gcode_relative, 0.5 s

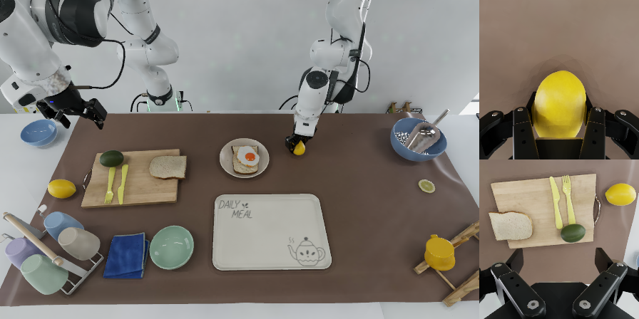R 532 -467 333, -13 -3 -99, -3 -100 4, 88. L 366 204 20, -1 -1 -100, 50 -87 0, 53. Camera 1065 -56 889, -59 2 -80, 2 100 1

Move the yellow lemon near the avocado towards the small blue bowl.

T1 G91 G1 X-7.8 Y30.0 Z-7.5 A0.0 B0.0 C0.8 S87.6
T2 G91 G1 X-0.6 Y0.1 Z-0.2 A0.4 B-0.1 C-0.1 S84.5
